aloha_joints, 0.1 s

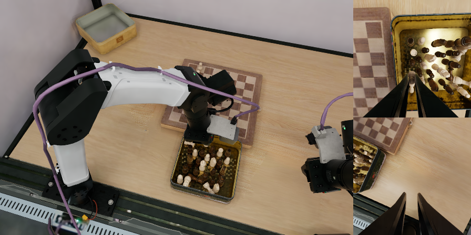R joints 17 47 44 -63 -4 -7, 176 -242 134, 37 17 -91, 42 -91 0, 20. L joints -47 104 71 -46 12 42, 224 14 59, 0 -27 -96, -100 1 0, 10. Camera -119 6 725, 51 14 -85, 27 -96 0
[-0.819, 1.814, 1.241, -0.805, 0.203, 0.735, 0.12, 0.296, 0.824, 0.761, -1.093, -0.062, -0.122, 0.23]

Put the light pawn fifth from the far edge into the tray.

[-0.817, 1.850, 1.238, -0.783, 0.207, 0.728, 0.29, 0.296, 0.824, 0.761, -1.093, -0.062, -0.122, 0.23]
